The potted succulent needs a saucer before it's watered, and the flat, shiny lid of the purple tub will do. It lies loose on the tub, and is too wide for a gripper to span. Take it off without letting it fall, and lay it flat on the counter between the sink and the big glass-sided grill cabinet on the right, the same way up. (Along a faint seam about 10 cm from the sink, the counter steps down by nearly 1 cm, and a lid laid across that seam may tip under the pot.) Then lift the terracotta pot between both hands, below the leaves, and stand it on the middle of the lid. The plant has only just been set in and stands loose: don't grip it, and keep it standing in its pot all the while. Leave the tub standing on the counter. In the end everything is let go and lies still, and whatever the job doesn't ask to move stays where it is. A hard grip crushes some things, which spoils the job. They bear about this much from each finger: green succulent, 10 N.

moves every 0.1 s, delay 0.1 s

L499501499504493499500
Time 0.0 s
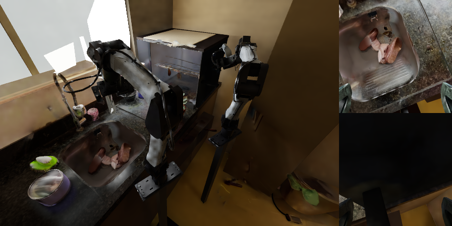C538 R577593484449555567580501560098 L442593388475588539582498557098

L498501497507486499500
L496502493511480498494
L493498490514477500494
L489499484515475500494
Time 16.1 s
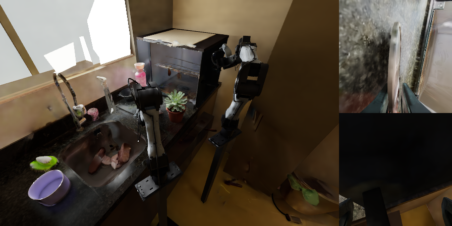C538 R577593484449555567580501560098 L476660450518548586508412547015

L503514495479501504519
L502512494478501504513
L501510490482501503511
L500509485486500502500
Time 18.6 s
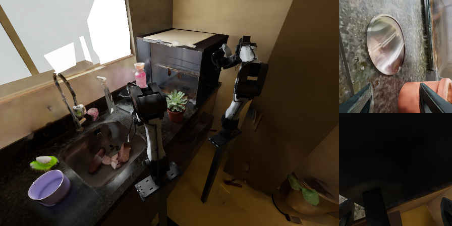C538 R577593484449555566580501560095 L475654436523552582543419539051

R483500470502491503493 L506496496513519514500
R476502460503488505490 L510498495512519514500
R473502456503486506493 L512499496511519513500
R474504459502486506500 L512500496510516511500
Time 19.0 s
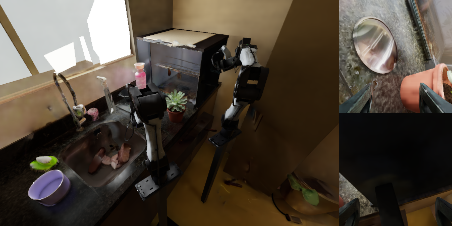C538 R572593476444553564576501565082 L476651435531544584558421520051

R474507461502486506493 L512502496510515510509
R473511460502485506493 L513504495509515510509
R473513461502486506500 L512504496509514509500
R472515462502485506494 L512504497510514509505
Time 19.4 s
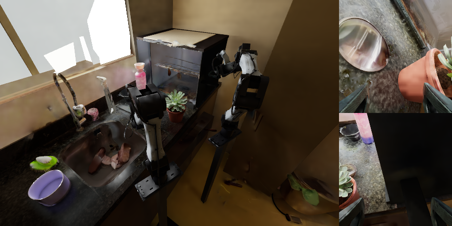C538 R566596465435549558568503574074 L480650434539539583568427502059

R471518463502484507494 L512505497510514509505
R472520466502485507500 L512506497510513509500
R473523469503485507493 L513505498510513509506
R473525472504485507493 L514505499511514509506
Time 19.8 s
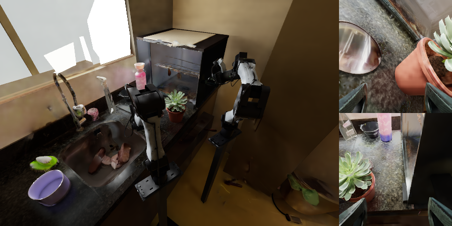C538 R558603455426545549557505582067 L483649433546534582574434486065

R476523477505486506500 L514506500511513508500
R477525482505486506493 L514507500511514508506
R477526485506486507493 L514506500512514508505
R479527488505487507500 L514506500511513507500
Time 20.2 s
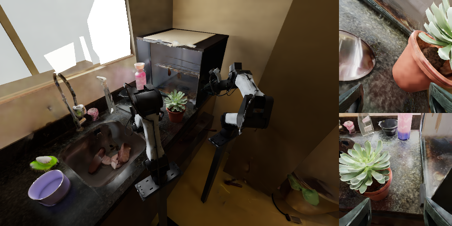C538 R550615446417540538543505590056 L486650433554529579577444468074

R479527491506487507493 L515505501512513507506
R479526495506487507493 L516505502513514507506
R480526496506488507500 L515505503513514507500
R480526499507488508500 L515505504513514507505
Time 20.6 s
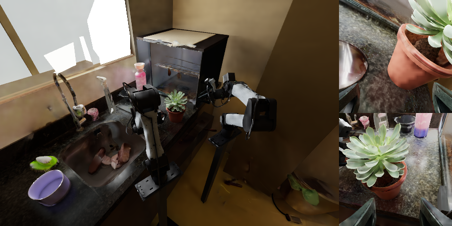C538 R545626443411537528532506594049 L489652433560524576576452456080

R479527502507488508500 L514503506515513507505
R480526503507488508500 L513503506514513507500
R480522505508488508500 L513504505514513507506
R481515507510489508500 L511503505514512506506
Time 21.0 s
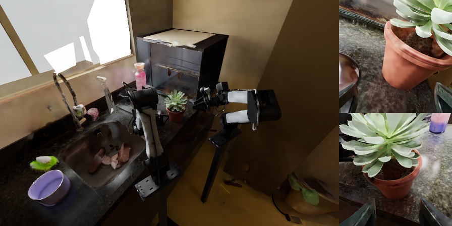C538 R538641442407532516520510598049 L493653434568519571572465440087

R482510507511490508500 L511504505513511505500
R486503507512492507500 L509505503510509504500
R488499506512493507500 L509504503509509504506
R489497505511494506500 L507503503509509503506
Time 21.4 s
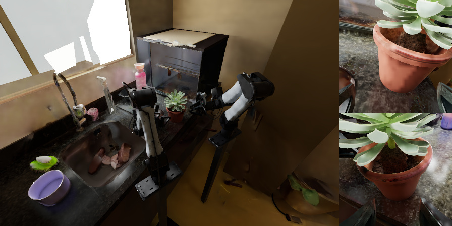C538 R534648444405529509512509599049 L494653434572514568569475432091

R490500501507494505500 L507505503508508503500
R492501500505495505500 L507507502506508502500
R493501499504495505500 L507506501505507502500
R494500498504496504500 L506506502504506501500
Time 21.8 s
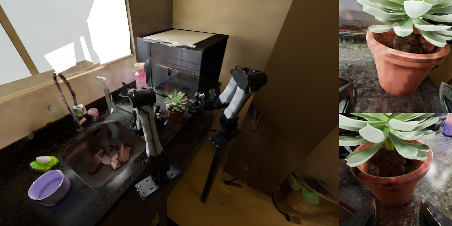C538 R532650446404526507508504600049 L496653435576511564565485425095

R494499497504495504500 L506507501507508502500
R494500497503495504500 L506508501510510503500
R495501497502496503500 L505507501509510503500
R496498497502497503500 L504506500506507502500
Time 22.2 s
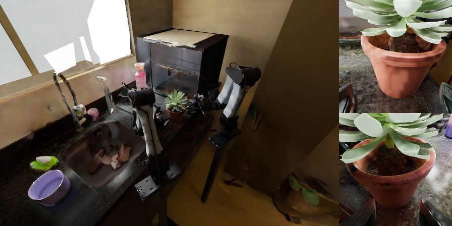C538 R530652446403525505506503600049 L496653435580508560560493421095

R497495497502497503500 L504505499503505500500
R498496496501498502500 L503507499500503499500
R498498495 L502508500498502499500
R499499495 L502508501497501498500
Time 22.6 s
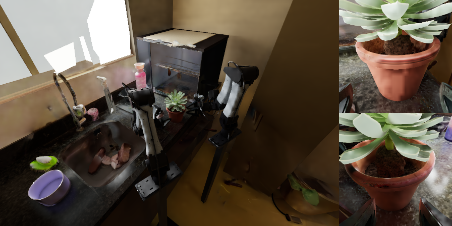C538 R530651447403523505505500600049 L497653435582506557557500418095

R499499495 L501507501497501498500
R500500496 L502506500497501498500
R500500498 L501502500
hold
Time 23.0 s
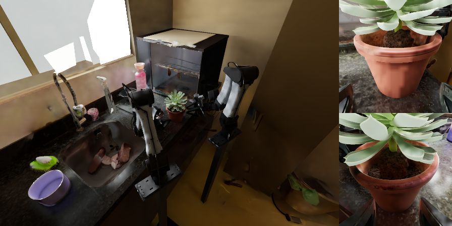C538 R529651445403522503504501600049 L497655435583506556556498417095

hold
hold
hold
R499501500 L506501503
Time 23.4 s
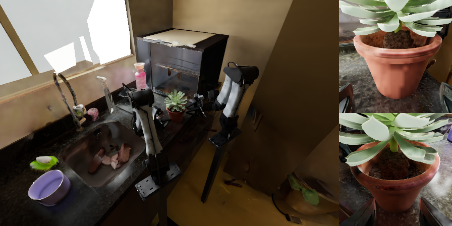C538 R529651445403522503503501600049 L497655435583506556556497417095

R498502500 L511502507
R496503500 L516504511
R496504500500501501500 L515504514
R496504501 L511503515502496500500
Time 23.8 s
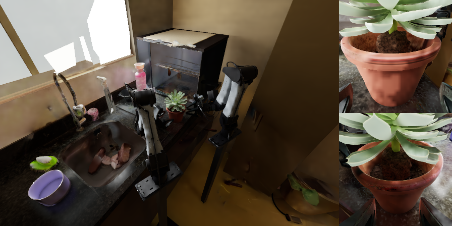C538 R528651444402522501502503600049 L503656437585506553553495415095

R497502503502503500500 L504501512502496500500
R497499506504503500500 L502500511502495500500
R497499507504503500500 L502499510502496501500
R498501506502504500500 L504499510503496501500
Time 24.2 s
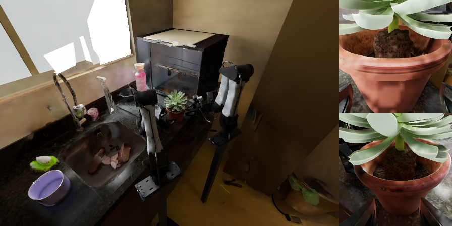C538 R527652444402521501501502600049 L505656439584505553554495416095

R498502505501504500500 L505501510502497501500
R498502505502504500500 L503502509502496500500
R498501506503503500500 L503501508501497500500
R498501506503503500500 L504501508501497500500
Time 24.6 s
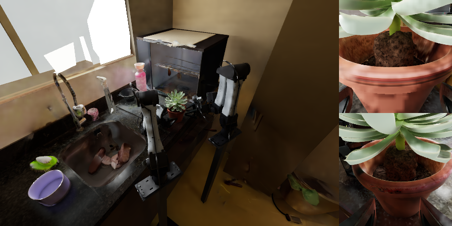C538 R527653443402521501502504600049 L507657441584505554554496416095

R498500506503503500500 L503500506501497501500
R498500505503503500500 L502500504
R499499505503503499500 L502500502
R499499505503502499500 L502500501
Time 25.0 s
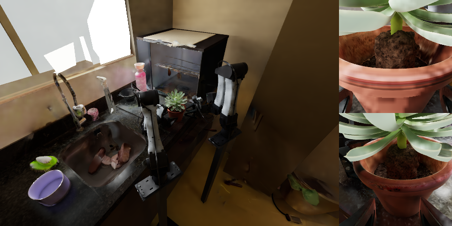C538 R526653444402520502503503600049 L507657442583505556556495417095

R499499505502502499500 L502500501
R499499505502502499500 L502500501
R499499505
R500499504
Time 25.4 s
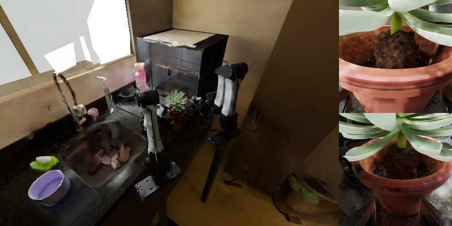C538 R526653444402521504504503600049 L508657443582505556557495418096

R500499503
R500499502
R499498502
R499499502
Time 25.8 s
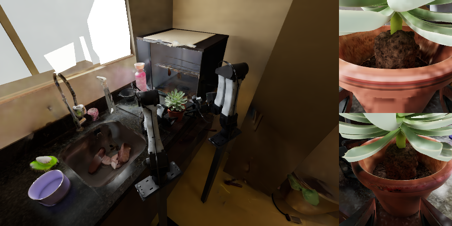C538 R526653444402522504505503600049 L508657443582505557557496418096

R500499501
R500499501
hold
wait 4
R499498502 L501499499501501499478
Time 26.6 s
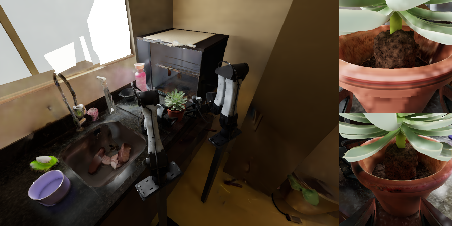C538 R526653445402522504505502600049 L508657443582505557557496418096

R498498504 L501499499500501499478
R497498505 L501499499500501499480
R496498506 L501499498500502500480
R497498505 L501499498500502500480
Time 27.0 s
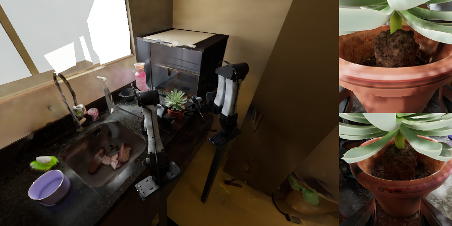C538 R526653445402522504505503600049 L507657443581505558558497419094

R497498504 L502499497
R497498504 L502499497
R498498504 L502499497
R498498504 L502499497
R498498504 L502499497
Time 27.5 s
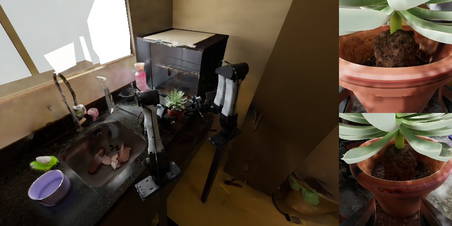C538 R526653446402522504505503600049 L507657443581505558559497419094

R498498504 L502499497
R498498503 L503499497
R499499503 L503499497
R499499503 L503499497
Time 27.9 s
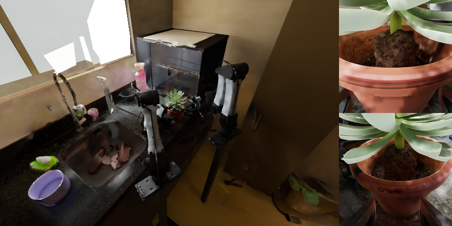C538 R526653446402522503504503600049 L507657443581505559559497419094

R499499503 L503499497
R500499503 L504500497
R500499502 L504500497
R500499502 L504499497
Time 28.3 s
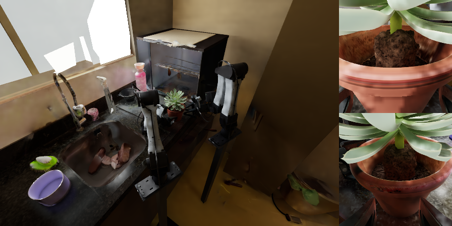C538 R525653446402521503504503600049 L507657444581505559559497419094

R500499502 L503500497
R500498502 L503500497
R500498502 L503500497
R500498501 L503500497
R500498501 L503500497
R500498501 L503500497
R500498501 L503500497
R498496498501498501500 L506493498503504500490
R497495495501496502500 L510486498506505501490
R497490494502496502500 L511478499510506502490
R496485495503495503500 L512469499513507503490
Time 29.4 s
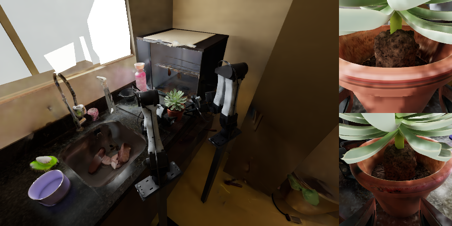C538 R525653446402521503504503600049 L507657444581506559559496419094

R496476495503495503500 L511460499513506503490
R495469495503495503500 L511453499513506503490
R490471496501494502500 L506455499512505503490
R485478496498494501500 L501463499510505503490
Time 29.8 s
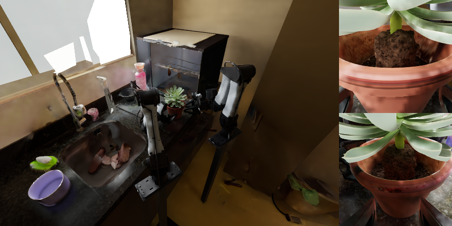C538 R525645447402518505504497600049 L506648445581504559559501419094

R476489498496493500500 L493475501507504502490
R471495500496493499500 L489481503507504502490
R464496505497493500500 L483482507508503503490
R460496507499493501500 L479482510509502503490
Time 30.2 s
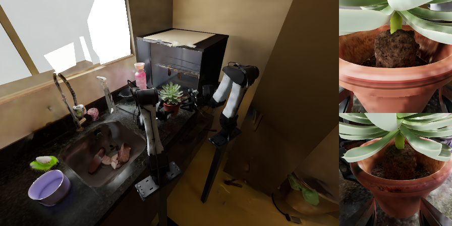C538 R517643450402520500500500600049 L498646446578505562562498422094

R457496508500493501500 L477482512510502504490
R456496508500493501500 L477482512510502504490
R457497507499494501500 L478484512510503504490
R458500505498494500500 L479487512510503504490
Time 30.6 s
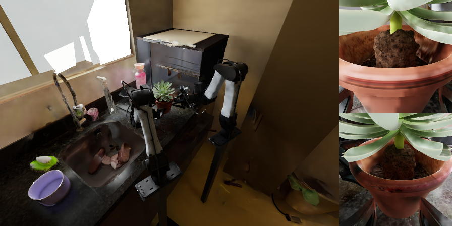C538 R505641455402518496496498600049 L486645450574505567568499426094

R462502503497494499500 L484489510509504504490
R465503501497494499500 L487490510509504504490
R472507498497494499500 L494493508508505504490
R477512496497495499500 L499498506508506504490
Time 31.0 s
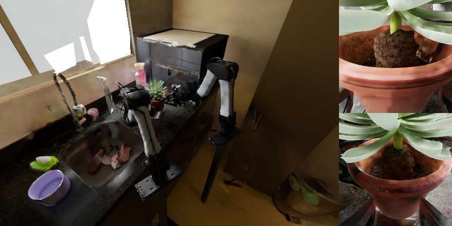C538 R493641459402517493493497600049 L476644454570504572572500430094

R485519492497495498500 L506505503508507504490
R490522490498496499500 L511509502509508504490
R494520489498496499500 L514508501508508504490
R495516488499496499500 L515505500508508504490
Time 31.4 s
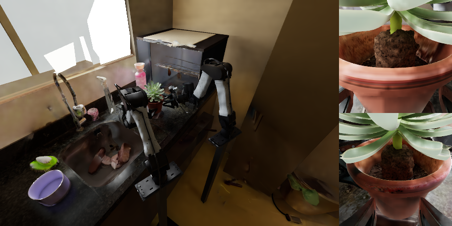C538 R490647460402519492492501600049 L473651455569506572573496431094

R495507488500496500500 L515496500509508504490
R496505491500497500500 L512495500509507504490
R497505493 L510497500508506504490
R498505494500499500500 L508499500507505503490
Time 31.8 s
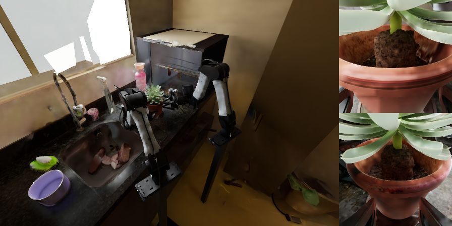C538 R490651460402521492492503600049 L473655454569506572573494432094

R498504495 L507498500507505503490
R499503496500500499500 L506498501506504503490
R499503497 L504500500505503502490
R500504498 L503502500504502502490
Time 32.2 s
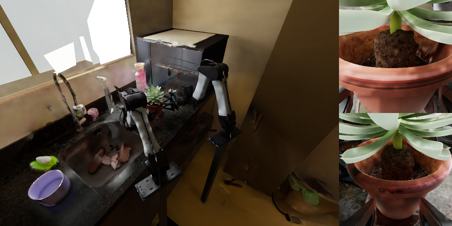C538 R490652460403521492492503600049 L473656454569507572573493432094

R500505498 L503503500504502502490
R500506498500501499500 L503504500504502502490
R500506498 L503504500504502502490
R500506498 L503504500504502501490
R500506498 L504504500503503501490
R500506498 L504503500503502501490
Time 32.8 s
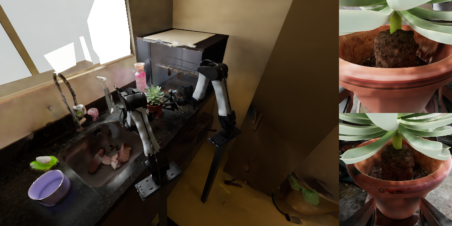C538 R490652460402520492492503600049 L473656454569506572573495432094

R500505498 L504503500502502501490
R501506498 L504503500502502501490
R501506498 L504503500502502501490
R501506498 L504503500502502501490
R500506497 L504503500502502500490
R500506498 L504503500502502500490
R501506498 L504503500502502501490
R501505498 L504503500502502501490
R501506498 L504503500502502500490
R501505498 L503503499502502500514
R501505498 L502502499502502500505
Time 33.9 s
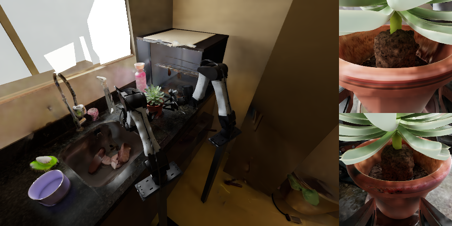C538 R490652460402520492492503600049 L473656454569506572573495431094

R502504498 L501501498502502500500
R502503496 L499501500
R506503496499501497500 L495501496
R510502496499503496500 L491500492
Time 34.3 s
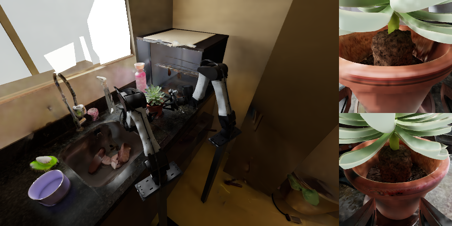C538 R490652461402521493493502600049 L473656453571505571571495430098

R516501496499505495500 L486499486501498502500
R520500496499506495500 L483499484500495503500
R520500498499505495500 L479497487499491503500
R518500498499504496500 L476496493499488504500
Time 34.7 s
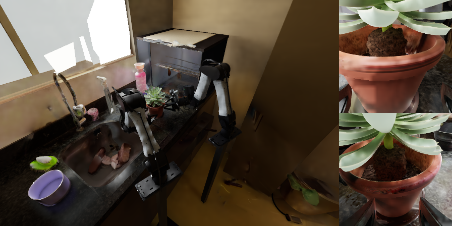C538 R493651459403523496496502600049 L474656447576504565566494425098

R516501497499503496500 L474497500500486505500
R516504494498502496500 L472497505500484506500
R516506492497502495500 L469498507499482507500
R517508492496502494500 L468499508498480507500
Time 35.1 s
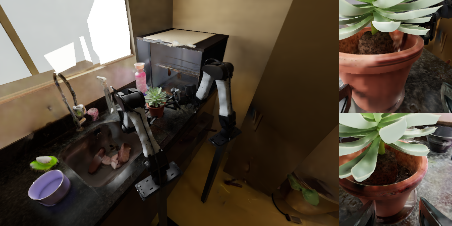C538 R495649461403522501500498600049 L474654441578503562562494422098

R517509492495502494500 L466501509497478507500
R518512492494502493500 L465504509496477507500
R517515492494502493500 L464506511496477507500
R516517491493501493500 L464507514496478506500
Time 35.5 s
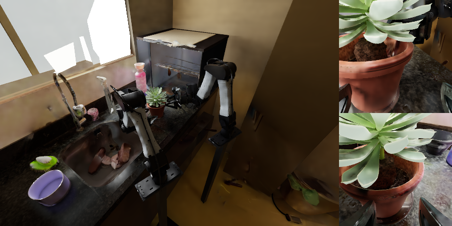C538 R496647461403522503502496600049 L475651438578503563563495422098

R514517491493500493500 L464508517496478506500
R514517491493500494500 L464509517496478506500
R513516491493500494500 L464509518496478506500
R513515491493500494500 L464509518496478506500
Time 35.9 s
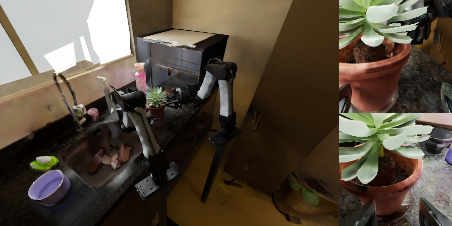C538 R497647461403523504503496600049 L475651438578503563563495422098

R511513491494500495500 L467509518496479506500
R507509493495499496500 L472509518496480506500
R503507495497499498500 L478508518496483505500
R501504497 L482507516496485505500
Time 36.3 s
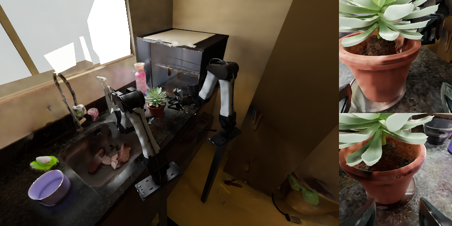C538 R500650459404528503504501600049 L470652439573505568569496427098

R500501498 L484507514496487504500
R500501498 L487506511497489503500
L489505509497491502500
L492505507498494502500
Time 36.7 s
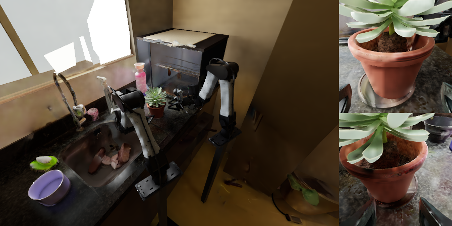C538 R500650459404528503503501600049 L468653441567508573574496433098

L494503504499496502500
L497502502
L498501501
hold
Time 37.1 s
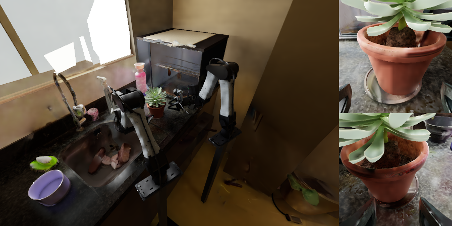C538 R500650459404528502503501600049 L466654442564510576576495436098

hold
hold
hold
L500498501
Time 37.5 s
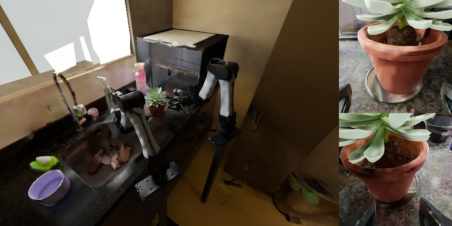C538 R500650459404528502503501600049 L466654442564510576577496436098

L500498500
hold
hold
hold
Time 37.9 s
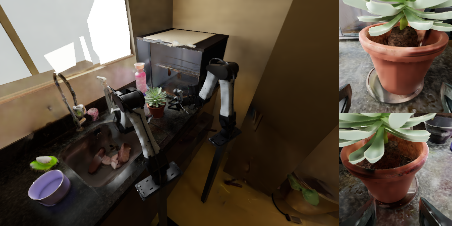C538 R500650459404527502503501600049 L466654442564510576577497436098

hold
R499503497499508500500
R498504494500516500500
R495507488500523501500
R489505487502527502500
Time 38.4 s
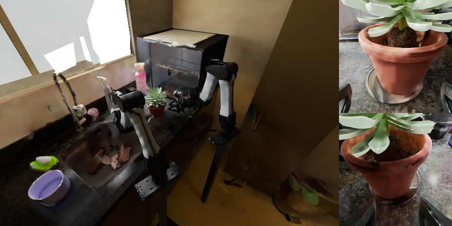C538 R500653455405529508509502600049 L466654442564510576576497436098

R487503490503531504500
R487500495504534506500
R487498499505536507495
R487496502505537508495
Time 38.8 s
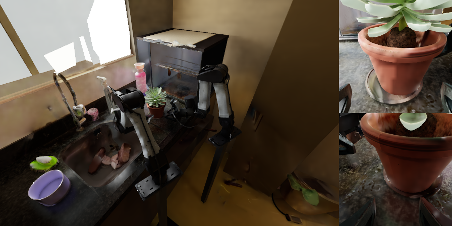C538 R495661442410533528530500595047 L466654442565510576576497435098

R493491510504531508500
R491489517504531509500
R490490520503532509500
R491493516502526507500
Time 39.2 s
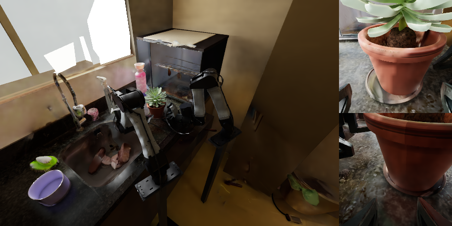C538 R491662442419528551552498585044 L466654442565510576576497435098

R495495512502526505500
R500497515501529503500
R500500518501524502500
R499502516500516500500
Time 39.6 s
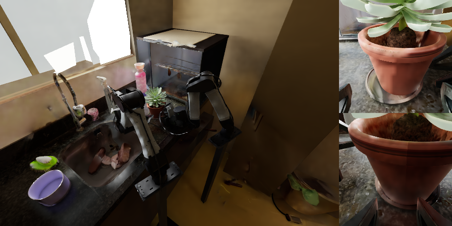C538 R487660443427523565566500575044 L466654442565510576576497435098

R503504515500511499500
R502503514500508499500
R498501513500506500500
R496500512500505500500
